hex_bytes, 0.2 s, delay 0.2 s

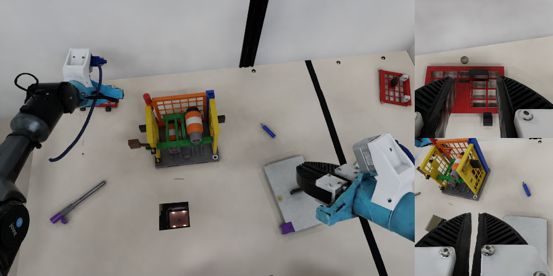R 173 481 156, -57 60 56, 82 33 47, 6. L -281 645 432, 2 80 60, 100 0 -4, 40. Camera 686, 0 91 42, 100 0 0

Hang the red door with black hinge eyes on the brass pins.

800800800800800800F2D80080084F800800800981
